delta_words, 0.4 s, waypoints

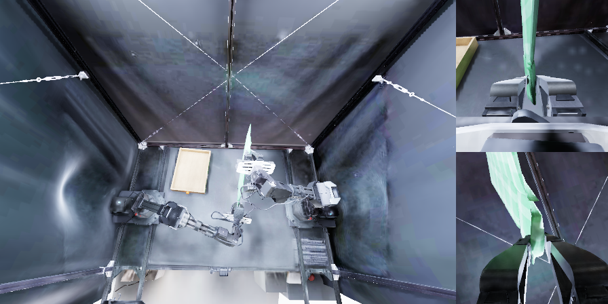R 106 737 360, -21 51 83, -95 -30 -6, 11. L 89 1104 228, 17 36 92, 98 -1 -18, 9. Camera 1245, 2 90 44, 100 -3 0

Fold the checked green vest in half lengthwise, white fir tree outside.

R right 3 down 1 away 3 tipnear 3 cw 3 tipleft 4 close 11 L left 11 up 5 near 7 tipnear 3 cw 3 tipleft 1 close 9
